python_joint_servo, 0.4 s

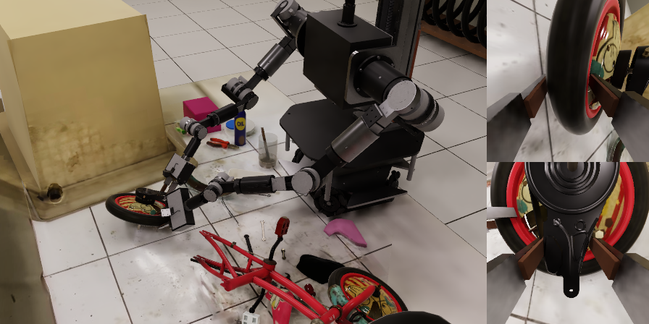R joints 140 -97 -120 -42 17 45 23, 709 -80 116, 65 28 -71, 15 -96 -25, 50. L joints -128 -103 144 -35 -23 20 -52, 757 57 104, 57 -50 -65, -6 -81 58, 48. Camera 952 1539 1373, -28 -78 -56, -94 34 0
right.servo_j([2.440, -1.692, -2.102, -0.734, 0.296, 0.779, 0.397])
right.gripper.move(0.050)
left.servo_j([-2.242, -1.797, 2.511, -0.606, -0.409, 0.356, -0.902])
left.gripper.move(0.048)

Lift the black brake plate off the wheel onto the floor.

right.servo_j([2.429, -1.678, -2.097, -0.801, 0.290, 0.829, 0.406])
right.gripper.move(0.009)
left.gripper.move(0.006)
